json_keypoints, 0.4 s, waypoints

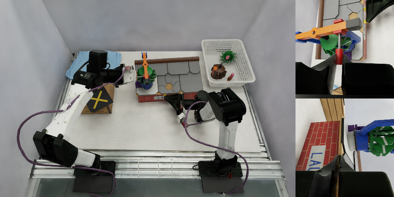R 344 -57 105, 5 100 -1, 11 0 99, 3. L 342 103 300, 33 -83 -45, -86 -7 -51, 14. Camera -157 10 958, 51 3 -86, 1 -100 -4
{"right": {"points": [337.6, -176.5, 106.5, 342.6, -56.7, 94.0, 345.2, -56.6, 116.7]}, "left": {"points": [302.4, 202.5, 354.5, 328.0, 102.0, 291.8, 356.8, 104.4, 308.8]}}

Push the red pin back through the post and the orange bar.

{"right": {"points": [337.9, -175.7, 106.9, 343.8, -55.9, 95.9, 345.9, -55.9, 115.8]}, "left": {"points": [303.1, 195.5, 355.3, 334.9, 96.3, 294.8, 352.1, 97.8, 304.9]}}
